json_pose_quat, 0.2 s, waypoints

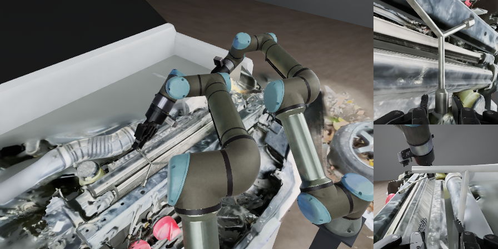R 728 -289 252, -6 97 -24, 100 4 -7, 34. L 682 141 225, 6 70 -71, -26 70 67, 32. Camera -18 610 993, 53 -57 -63, -73 -69 0
{"right": {"position": [0.728, -0.289, 0.252], "rotation": [0.463, -0.563, -0.552, -0.404], "gripper": 0.034}, "left": {"position": [0.682, 0.141, 0.225], "rotation": [0.078, -0.109, 0.917, 0.375], "gripper": 0.032}}

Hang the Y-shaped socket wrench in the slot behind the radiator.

{"right": {"position": [0.727, -0.288, 0.252]}, "left": {"position": [0.682, 0.143, 0.224], "rotation": [0.079, -0.110, 0.917, 0.375]}}
